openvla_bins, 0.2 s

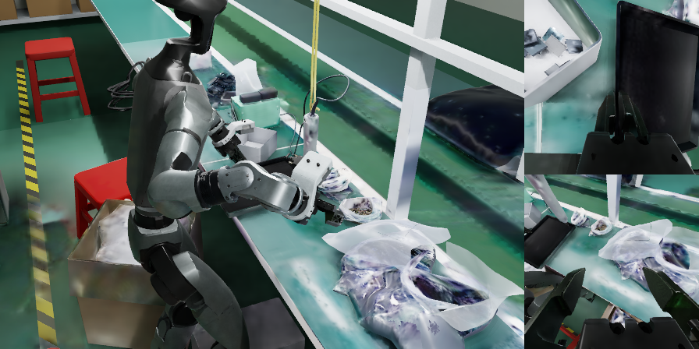R 103 66 976, 48 21 85, 77 36 -52, 82. L -47 -22 1450, 56 73 40, 37 21 -90, 5. Camera 746, 0 -86 -51

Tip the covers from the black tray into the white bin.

128 128 128 128 128 128 255 128 131 129 129 127 131 0
